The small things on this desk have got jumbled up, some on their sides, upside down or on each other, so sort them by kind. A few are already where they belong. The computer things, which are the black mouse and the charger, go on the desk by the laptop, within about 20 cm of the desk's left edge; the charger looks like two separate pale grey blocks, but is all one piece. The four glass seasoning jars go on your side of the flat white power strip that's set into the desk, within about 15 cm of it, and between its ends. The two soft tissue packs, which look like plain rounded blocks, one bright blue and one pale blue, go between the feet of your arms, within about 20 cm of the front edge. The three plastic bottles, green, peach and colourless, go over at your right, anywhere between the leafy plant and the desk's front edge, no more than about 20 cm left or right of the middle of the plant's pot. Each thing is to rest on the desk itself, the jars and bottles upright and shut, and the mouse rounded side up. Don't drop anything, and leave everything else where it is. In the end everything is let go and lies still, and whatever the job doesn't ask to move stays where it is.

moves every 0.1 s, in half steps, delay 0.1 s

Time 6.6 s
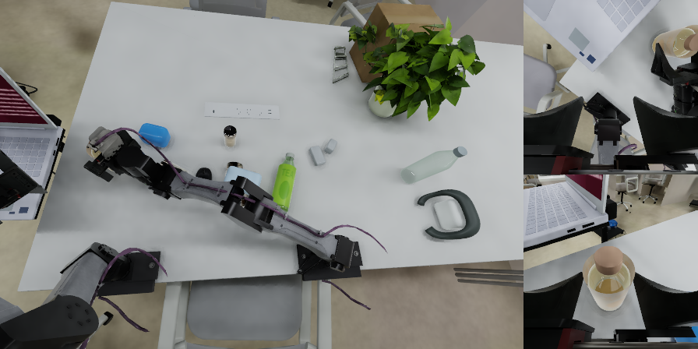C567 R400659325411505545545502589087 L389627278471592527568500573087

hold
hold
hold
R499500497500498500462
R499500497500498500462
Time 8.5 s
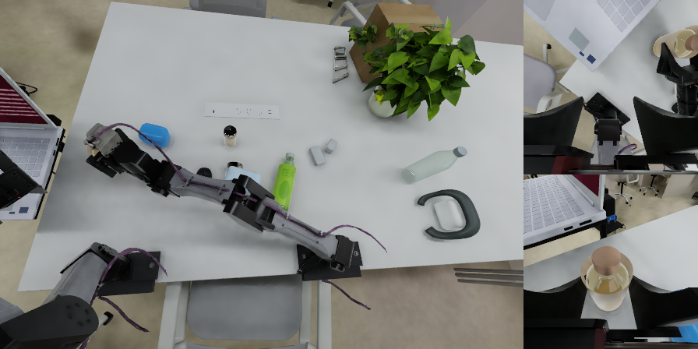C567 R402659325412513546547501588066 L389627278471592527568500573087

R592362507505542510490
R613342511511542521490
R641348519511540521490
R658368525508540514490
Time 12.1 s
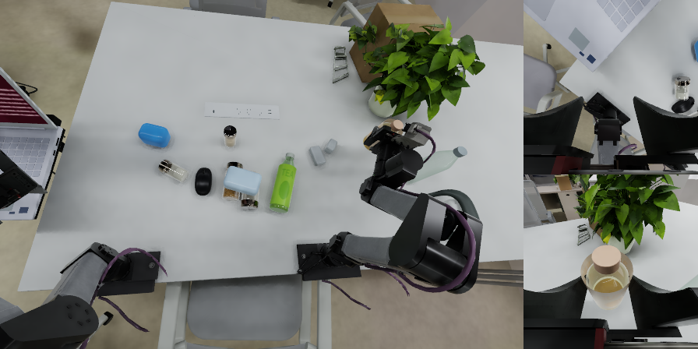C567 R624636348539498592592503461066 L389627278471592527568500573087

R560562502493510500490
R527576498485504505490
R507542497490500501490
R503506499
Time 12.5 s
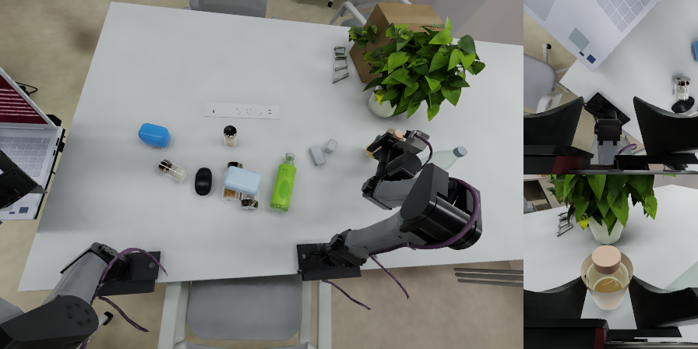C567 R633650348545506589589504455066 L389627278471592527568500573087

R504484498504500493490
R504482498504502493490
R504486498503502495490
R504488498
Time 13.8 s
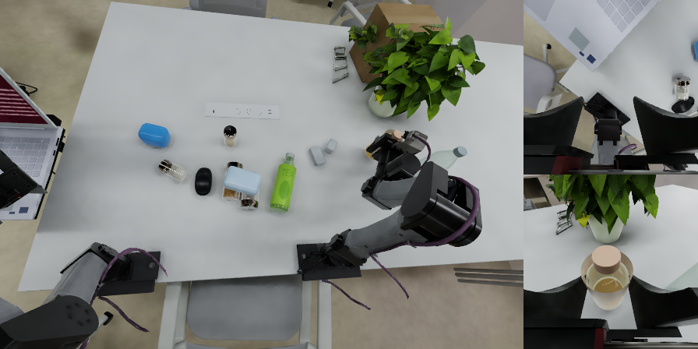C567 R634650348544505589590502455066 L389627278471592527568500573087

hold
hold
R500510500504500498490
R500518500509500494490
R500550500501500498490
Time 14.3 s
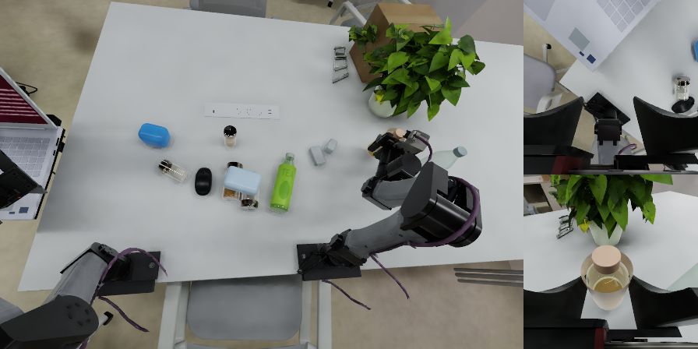C567 R634646349545498590590501456066 L389627278471592527568500573087

R498594496486500508490
R496594495482500510490
R496580495484500511490
R494558494488500509490
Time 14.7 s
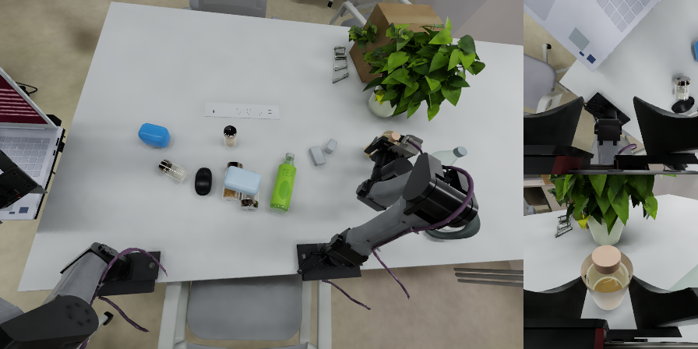C567 R634654349545500590590501456066 L389627278471592527568500573087

R496542495491500506490
R496534495492500505490
R496534495492500505490
R496534495492500505490
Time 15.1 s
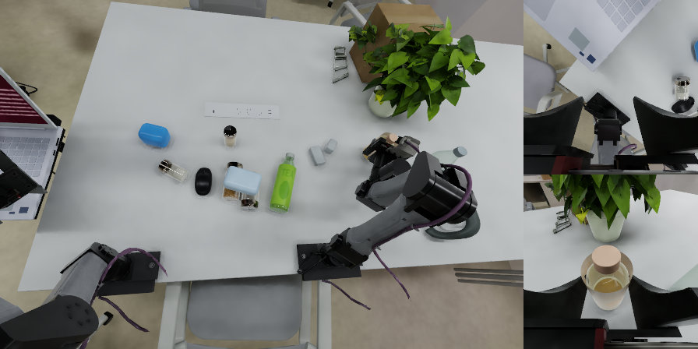C567 R634655349545501590590501455066 L389627278471592527568500573087

R496534495492500505490
R496528495492500505490
R497514498
R498508499
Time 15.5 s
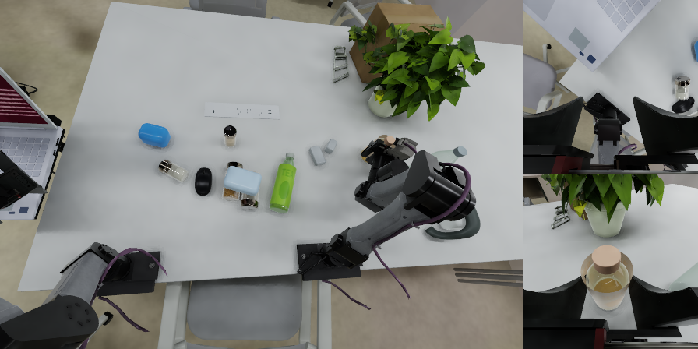C567 R634658348544504589590502455066 L389627278471592527568500573087

R498508499
R498508499
R498508499
R498506499
R498506499
R498506499
R498506499
R500506500
R501506498
R501504498
R498506499
R500504500
R500504500
R500504500
hold
R500502500500500500522
R501502498500500500522
R500500500500500500517
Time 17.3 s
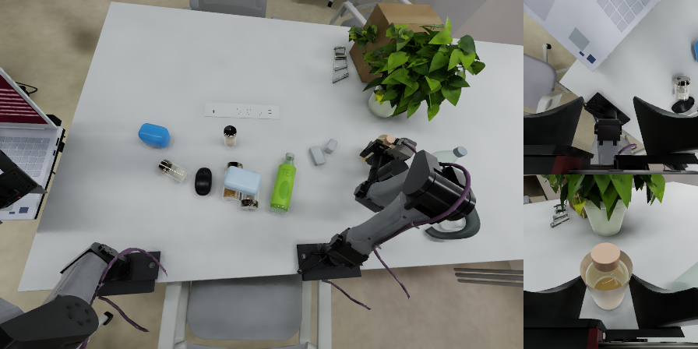C567 R634660348545506589589502455078 L389627278471592527568500573087

R500480504507498497500
R501478506507498497500
R501480506507498497500
R501480506507498497500
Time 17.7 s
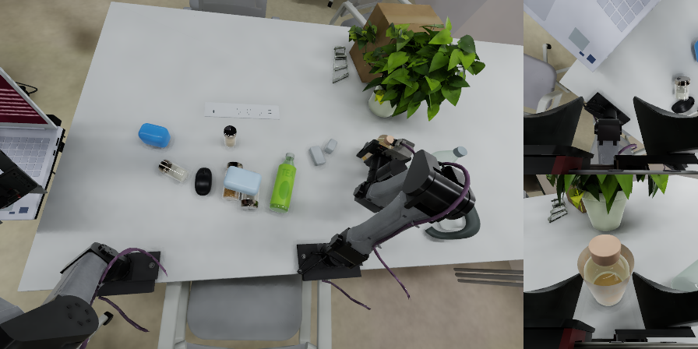C567 R634662347545508589589502455086 L389627278471592527568500573087

R500482504507500497500
R501488503
R501492503
R499494502
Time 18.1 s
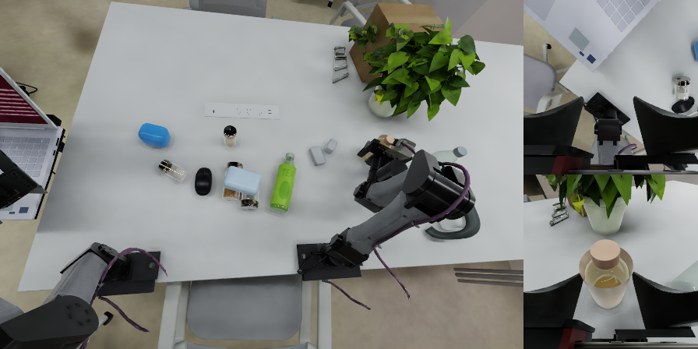C567 R634660348545505589589501455086 L389627278471592527568500573087

R499496502
R499496502
R499496502
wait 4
R491502480496500502500
R482506461491500506500
R468506442489498507500
R464504433487498506500
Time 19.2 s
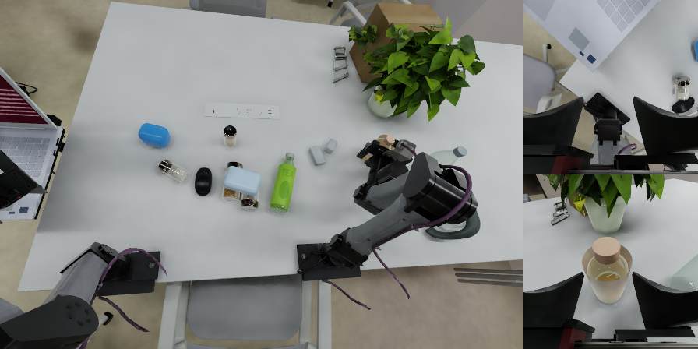C567 R632659344545507589589502455086 L389627278471592527568500573087

R461500422486500508500
R457498417485500509500
R452494437481500507500
R447496460477498507500
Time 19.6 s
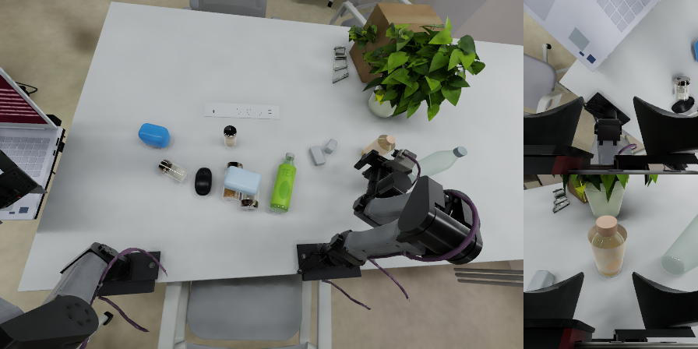C567 R624658330545520587589504454086 L389627278471592527568500573087

R452466494480498502500
R461436518488500497500
R462426528489502498500
R454438525485506505500
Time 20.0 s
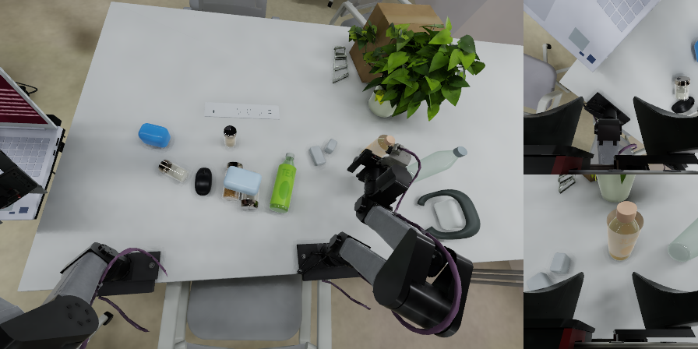C567 R615655329540532586590502457086 L389627278471592527568500573087

R439462514477506511500
R433466513471508513500
R424470512467506515500
R417476512463504517500
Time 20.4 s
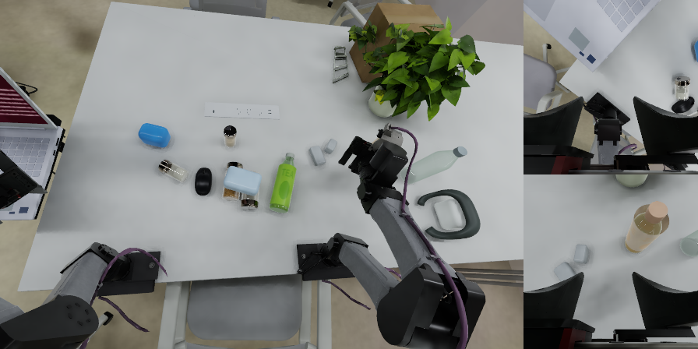C567 R602651330534551579592500460086 L389627278471592527568500573087

R414482506458506519500
R413486500454508517500
R403482494451508519500
R394482489449506522500
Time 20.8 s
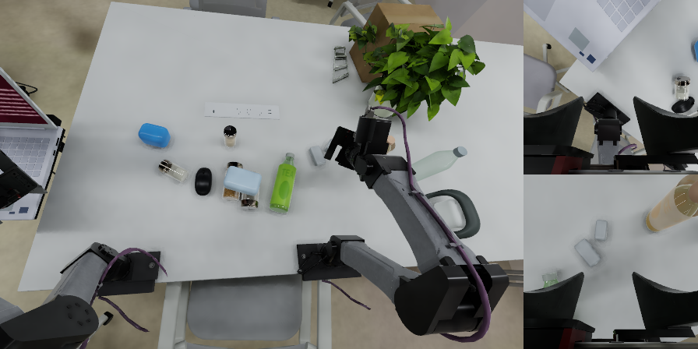C567 R585648327527576559593497462086 L389627278471592527568500573087

R384486478446504526500
R375490467442502530500
R368508451435500533500
R364526439431498535500
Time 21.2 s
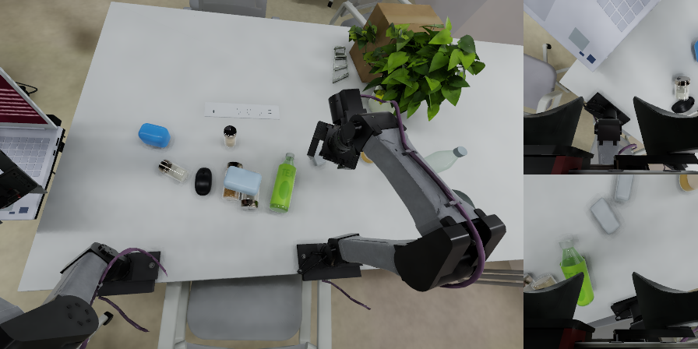C567 R567645320517595528594493465086 L389627278471592527568500573087

R359522436433492536500
R356506439438488539500
R393530457455492531500
R430564469467496522500
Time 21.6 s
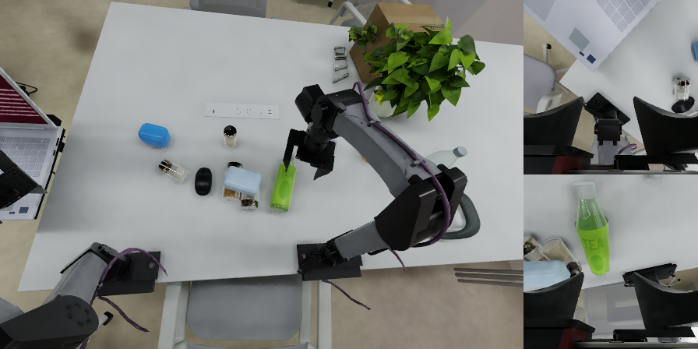C567 R547647310502600494596496473086 L389627278471592527568500573087

R468560476477500511500
R486542473479500503500
R494520480486500500500
R495516485490498501500
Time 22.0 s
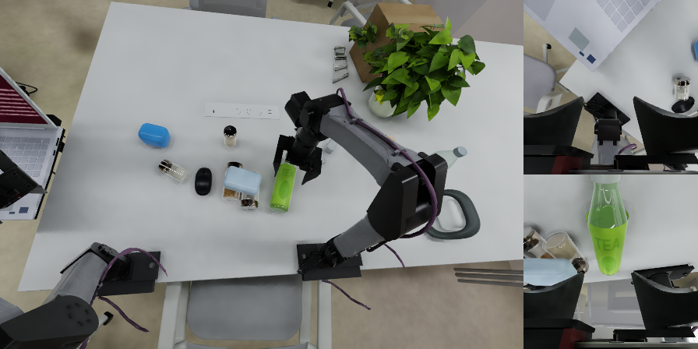C567 R542653308495599487596501473086 L389627278471592527568500573087

R497516486491498499500
R498516485489498498500
R498514487491498499500
R499510490494498499500
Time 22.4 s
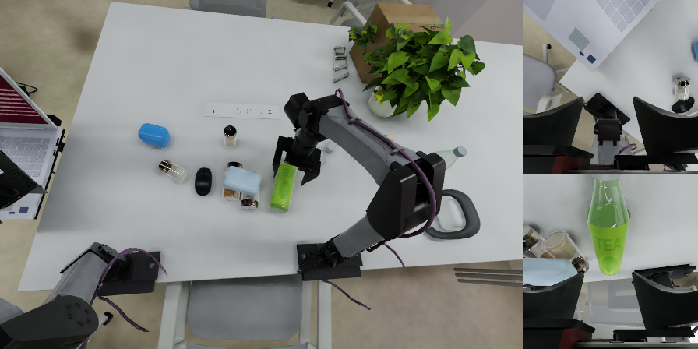C567 R541654307495599485596501473087 L389627278471592527568500573087

R500504493
hold
hold
hold
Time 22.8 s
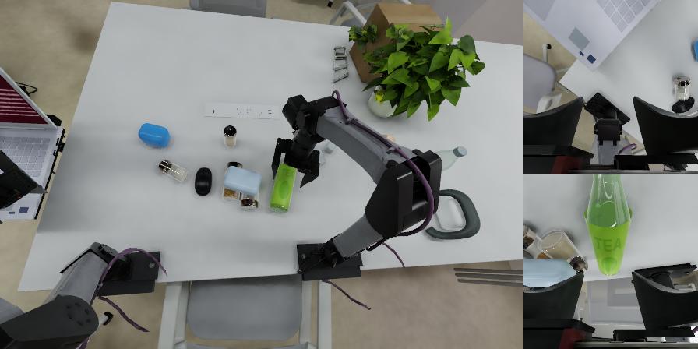C567 R541655306495598483596500474087 L389627278471592527568500573087

hold
R501536503
R500572504502498501500
R503582499
R505568491
R505552496
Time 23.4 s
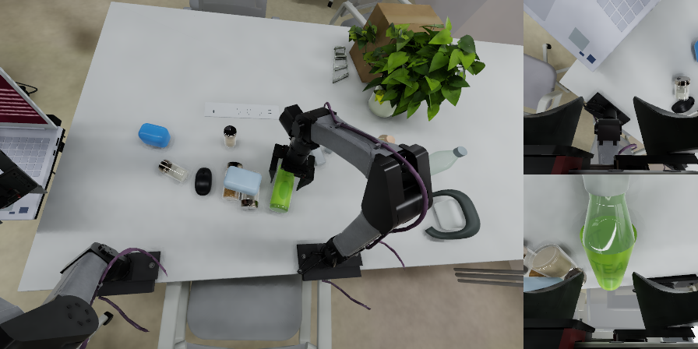C567 R541666306495598483596500474087 L389627278471592527568500573087

R503546499
R503532499498498499500
R504520498
R501510503
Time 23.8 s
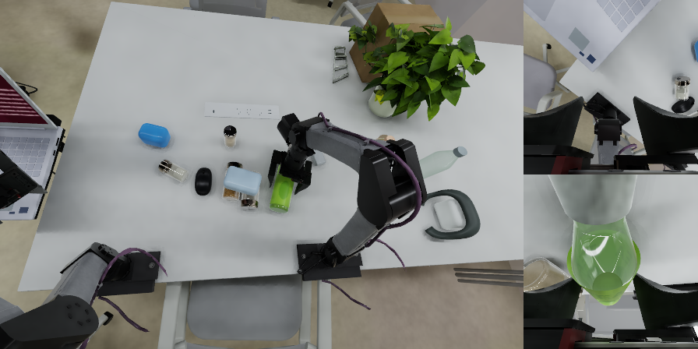C567 R542673305496598482597499474087 L389627278471592527568500573087

R501504503
R500502504
R500500504
R500500504
R500500504
R500500504
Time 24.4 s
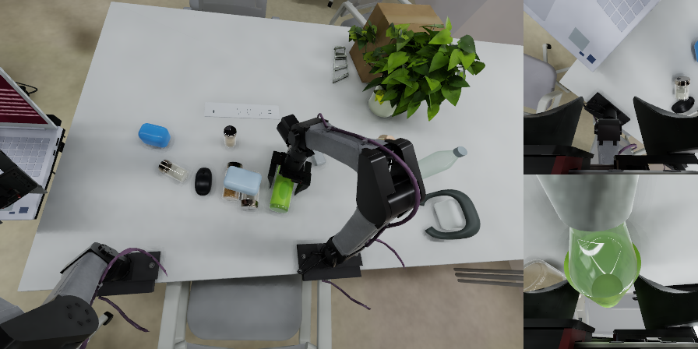C567 R542674305496598482597499474087 L389627278471592527568500573087

hold
R501500503500500500460
R501500503500500500460
R501500503500500500475
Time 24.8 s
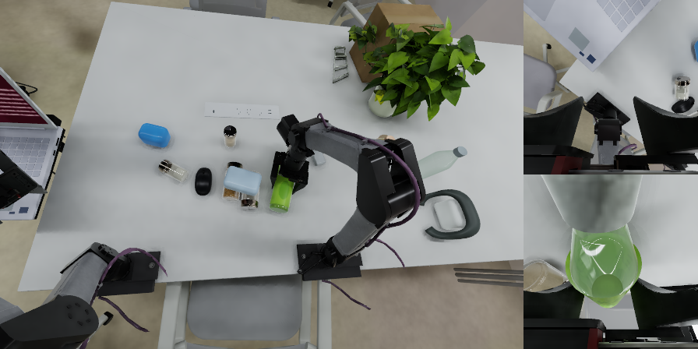C567 R542674305496598482597500475067 L389627278471592527568500573087

R501500503498500499482
R501500503500500500482
R501500503500500500482
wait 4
R499470502
R499440502500498500490
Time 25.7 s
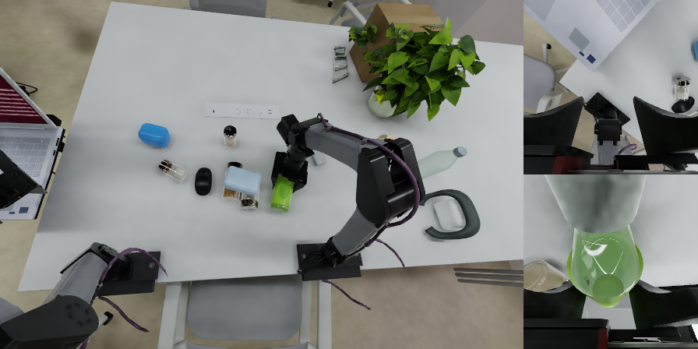C567 R542674305496598481597499475064 L389627278471592527568500573087

R510418518510496499490
R521408539523496500490
R553404570549494500490
R583404598569494498490
